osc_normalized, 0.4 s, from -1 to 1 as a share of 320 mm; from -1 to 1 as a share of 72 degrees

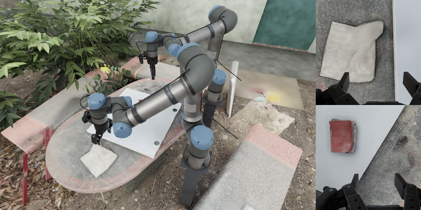R 452 -115 211, 0 -1 -100, 47 -88 1, 61. L 511 461 136, 11 -2 -99, -10 -99 1, 88. Camera -5 951 982, 27 -69 -67, -93 -36 0

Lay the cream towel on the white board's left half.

[0.000, 0.000, 0.000, 0.000, 0.000, 0.000, -0.41, 0.018, -0.015, -0.258, 0.015, 0.070, -0.029, -1.00]
